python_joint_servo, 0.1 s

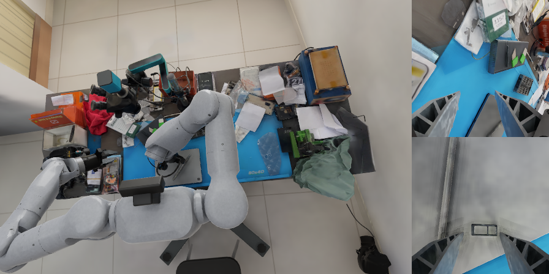R joints 5 -88 -38 -108 26 34 42, 228 47 31, 0 0 -100, 50 86 0, 40. L joints 13 16 23 -107 -141 46 2, 265 319 101, 30 -61 -74, 47 -58 67, 39. Camera 15 -232 1143, 26 10 -96, -11 -98 -14
right.servo_j([0.092, -1.528, -0.665, -1.878, 0.448, 0.602, 0.732])
right.gripper.move(0.040)
left.servo_j([0.233, 0.275, 0.396, -1.876, -2.452, 0.805, 0.041])
left.gripper.move(0.039)

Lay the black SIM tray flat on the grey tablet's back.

right.servo_j([0.114, -1.520, -0.650, -1.891, 0.457, 0.606, 0.743])
right.gripper.move(0.039)
